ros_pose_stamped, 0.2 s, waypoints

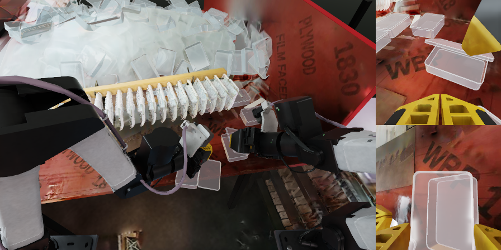R 254 -157 53, 51 50 -70, 16 -86 -49, 56. L 247 -61 47, 52 -79 -33, -84 -55 -1, 0. Camera -90 6 554, 64 -2 -77, -3 -100 1
right_pose: {position: {x: 0.2540, y: -0.1574, z: 0.0533}, orientation: {x: -0.923, y: -0.004, z: -0.276, w: 0.268}}
right_gripper: {position: 0.0560}
left_pose: {position: {x: 0.2465, y: -0.0608, z: 0.0466}, orientation: {x: 0.717, y: -0.391, z: 0.510, w: 0.270}}
left_gripper: {position: 0.0000}

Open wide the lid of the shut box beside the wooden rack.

right_pose: {position: {x: 0.2409, y: -0.1585, z: 0.0527}, orientation: {x: -0.900, y: 0.059, z: -0.251, w: 0.351}}
right_gripper: {position: 0.0535}
left_pose: {position: {x: 0.2551, y: -0.0730, z: 0.0467}, orientation: {x: 0.720, y: -0.372, z: 0.520, w: 0.270}}
